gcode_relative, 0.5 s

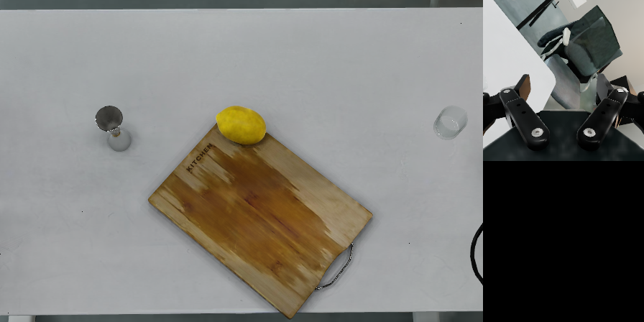R 550 -448 185, 95 2 -30, 25 -59 77, 80. L 601 474 276, 99 13 5, -13 80 58, 87. Camera 87 7 1209, 31 0 -95, 0 -100 0

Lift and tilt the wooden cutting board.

T1 G91 G1 X-61.3 Y62.1 Z-24.7 A-36.9 B23.5 C4.8 S60.9
T2 G91 G1 X-16.5 Y-53.8 Z-18.0 A1.9 B8.9 C-4.4 S87.4
